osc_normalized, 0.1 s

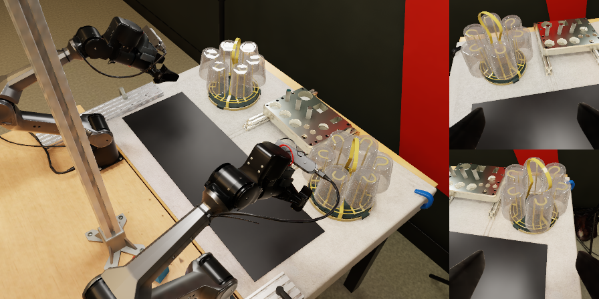R 231 -263 269, 77 8 -63, 11 -99 0, 96. L 234 252 275, 78 -11 -61, -14 -99 0, 94. Camera -220 -611 969, 41 54 -74, 79 -61 0

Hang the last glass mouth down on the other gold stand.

[0.000, 0.000, 0.000, 0.000, 0.000, 0.000, -0.90, 0.000, 0.000, 0.000, 0.000, 0.000, 0.000, -0.91]
